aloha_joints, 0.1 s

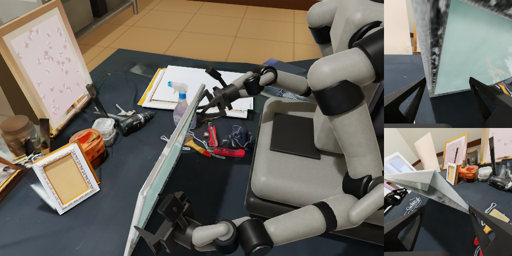R joints 31 16 -29 -144 11 43 0, 394 53 259, 74 59 -34, 47 -80 -37, 90. L joints 33 28 40 -109 37 8 -48, 411 428 213, 95 -28 -13, -26 -95 16, 90. Camera 199 784 814, 22 -73 -64, -96 -29 0
[0.570, 0.483, 0.702, -1.901, 0.645, 0.138, -0.844, 1.00, 0.542, 0.279, -0.505, -2.513, 0.195, 0.752, -0.008, 1.00]

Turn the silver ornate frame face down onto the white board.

[0.573, 0.490, 0.664, -1.917, 0.659, 0.139, -0.898, 0.99, 0.544, 0.285, -0.545, -2.512, 0.222, 0.748, -0.048, 0.99]
